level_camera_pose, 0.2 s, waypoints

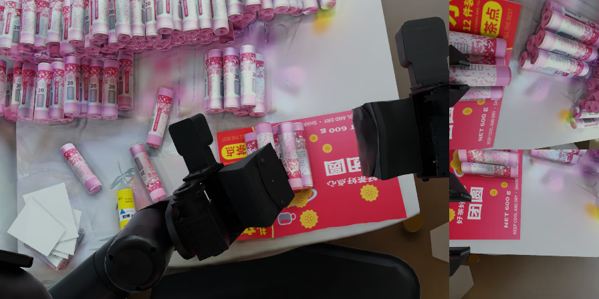R 51 722 184, -23 95 23, 97 20 14, 50. L -148 784 170, 24 81 54, 92 -37 14, 19. Camera 852, -26 94 23, 96 27 0
R513680296477595523597520514050 L463696292524581554592463514019

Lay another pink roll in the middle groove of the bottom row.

L464696292525580554592463513014
